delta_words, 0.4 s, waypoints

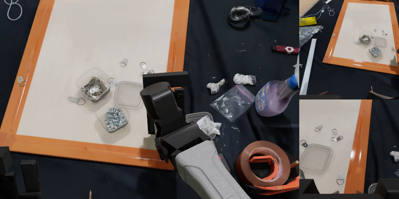R 36 792 315, -3 72 70, 100 -2 7, 33. L -227 609 114, -4 66 75, 100 1 5, 74. Camera 836, 0 91 42, 100 0 0

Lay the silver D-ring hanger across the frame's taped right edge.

R left 16 down 8 away 22 tipaway 0 open 1 L right 0
